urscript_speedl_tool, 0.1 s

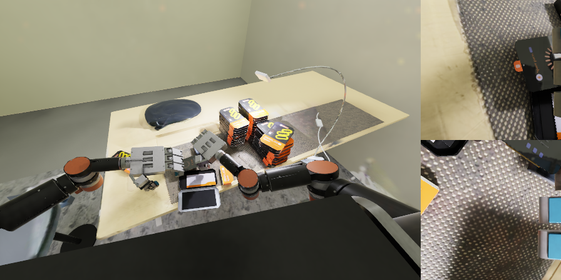R -25 594 421, 24 96 16, 13 13 -98, 53, tips -99 -55 142, -118 -139 144, -78 -134 135, -51 -149 131. L -205 570 302, -16 96 24, 74 -4 67, 68, tips -101 56 141, -114 139 143, -87 155 141, -57 167 137. Base. Head -11 49. Camera 648, 0 74 68, 100 0 0

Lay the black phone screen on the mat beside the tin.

speedl(in_tool([-0.154, -0.200, -0.004, 0.12, -0.05, -0.45]), a=5) # right
rq_move(162) # right
set_thumb([0.000, 0.000, 0.000]) # right
set_index([0.000, 0.000, 0.000]) # right
set_middle([0.000, 0.000, 0.000]) # right
set_ring([0.000, 0.000, 0.000]) # right
speedl(in_tool([0.000, 0.000, 0.000, 0.00, 0.00, 0.00]), a=5) # left
rq_move(131) # left
set_thumb([0.000, 0.000, 0.000]) # left
set_index([0.000, 0.000, 0.000]) # left
set_middle([0.000, 0.000, 0.000]) # left
set_ring([0.000, 0.000, 0.000]) # left
set_base([0.000, 0.000, 0.00])
set_head([0.00, 0.00])
